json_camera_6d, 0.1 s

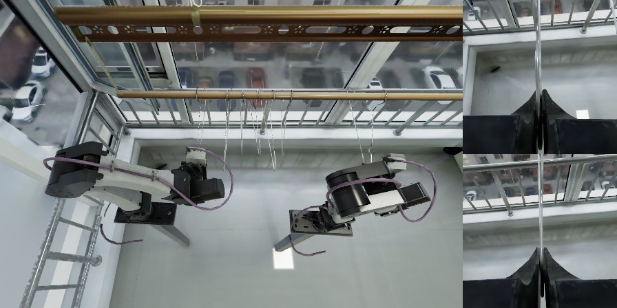R 486 42 856, 6 -76 65, 100 6 -2, 2. L -118 38 858, 4 -64 77, 100 7 2, 2. Camera 857, 0 -46 -89
{"right": {"position": [0.486, 0.042, 0.856], "rotation": [0.021, -0.646, -0.763, 0.998, 0.056, -0.020], "gripper": 0.002}, "left": {"position": [-0.118, 0.038, 0.858], "rotation": [0.066, -0.762, -0.644, 0.997, 0.074, 0.016], "gripper": 0.002}}

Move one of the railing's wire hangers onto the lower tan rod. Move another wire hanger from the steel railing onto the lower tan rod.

{"right": {"position": [0.494, 0.045, 0.862], "rotation": [-0.021, -0.648, -0.761, 0.998, 0.037, -0.060], "gripper": 0.000}, "left": {"position": [-0.116, 0.042, 0.868], "rotation": [0.044, -0.766, -0.642, 0.998, 0.061, -0.004], "gripper": 0.000}}
